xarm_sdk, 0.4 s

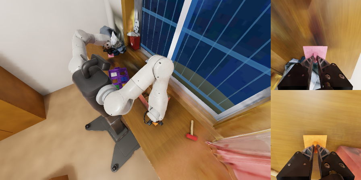R 224 -357 48, 21 -2 -98, 8 100 0, 8. L 473 591 122, 20 32 -93, -85 53 0, 7. Camera -110 -435 913, 41 40 -82, 70 -71 0
right.set_servo_cartesian([224.4, -357.3, 47.8, -180.0, 12.1, 175.3])
right.set_gripper_position(79)
left.set_servo_cartesian([472.5, 591.2, 122.4, -179.9, 22.1, -121.8])
left.set_gripper_position(77)

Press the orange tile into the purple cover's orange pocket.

right.set_servo_cartesian([224.8, -356.2, 75.6, -179.9, 12.2, 175.3])
right.set_gripper_position(0)
left.set_servo_cartesian([472.6, 591.0, 122.4, -180.0, 22.1, -121.8])
left.set_gripper_position(0)
